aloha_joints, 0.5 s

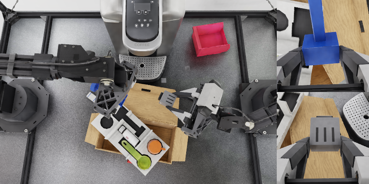R joints 26 -15 50 -83 43 111, -19 -85 196, 37 79 -49, 90 -43 -1, 38. L joints 0 6 3 -1 81 -150, -9 70 199, 0 -1 -100, 87 -50 0, 45. Camera -165 1 815, 27 2 -96, 1 -100 -2
[-0.007, 0.105, 0.052, -0.019, 1.409, -2.621, 0.63, 0.453, -0.265, 0.866, -1.442, 0.758, 1.942, 0.53]

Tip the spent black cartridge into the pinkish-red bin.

[0.104, -0.031, 0.350, -0.021, 1.246, -2.450, 0.44, 0.349, -0.363, 1.018, -1.508, 0.787, 2.061, 0.37]
